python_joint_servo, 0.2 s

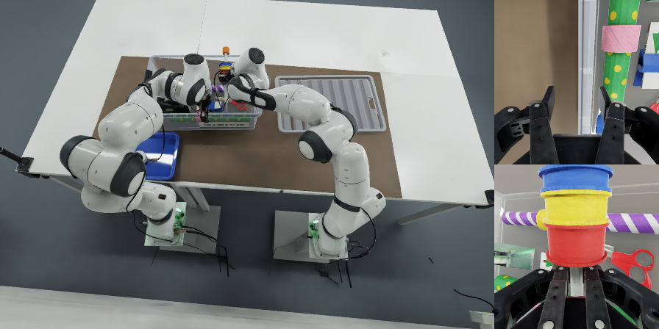R joints 35 35 5 -81 8 147 27, 633 156 160, 31 45 -84, 20 -89 -40, 16. L joints -10 -17 -17 -133 -5 118 -115, 420 225 171, -1 1 -100, 100 9 -1, 53. Camera -240 -4 1171, 39 2 -92, 7 -100 1
right.servo_j([0.609, 0.610, 0.095, -1.411, 0.131, 2.574, 0.479])
right.gripper.move(0.016)
left.servo_j([-0.177, -0.290, -0.289, -2.327, -0.095, 2.053, -2.009])
left.gripper.move(0.053)

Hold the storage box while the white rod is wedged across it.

right.servo_j([0.617, 0.570, 0.083, -1.472, 0.130, 2.599, 0.484])
right.gripper.move(0.000)
left.servo_j([-0.177, -0.263, -0.291, -2.317, -0.094, 2.082, -2.007])
